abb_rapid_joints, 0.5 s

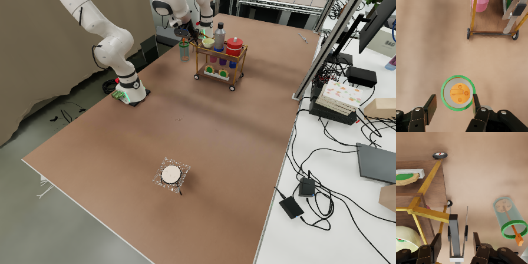R joints 13 -31 44 -151 63 137 102, 216 -95 263, -1 50 -87, -100 -2 0, 49. L joints -8 -64 -78 -130 -41 110 -64, 26 50 241, 43 2 -90, 5 -100 0, 55. Camera 825 -1088 780, -30 52 -80, 87 49 -1
T_ROB_R: MoveAbsJ [13.2,-30.9,44.1,-151.4,62.7,137.1,101.9], vmax, fine, tool0;
T_ROB_R: g_MoveTo 49.4;
T_ROB_L: MoveAbsJ [-7.6,-63.8,-78.0,-130.4,-40.8,109.9,-64.1], vmax, fine, tool0;
T_ROB_L: g_MoveTo 54.9;

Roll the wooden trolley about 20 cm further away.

T_ROB_R: MoveAbsJ [12.2,-30.9,44.8,-151.3,63.6,137.1,101.3], vmax, fine, tool0;
T_ROB_R: g_MoveTo 0.3;
T_ROB_L: g_MoveTo 55.0;
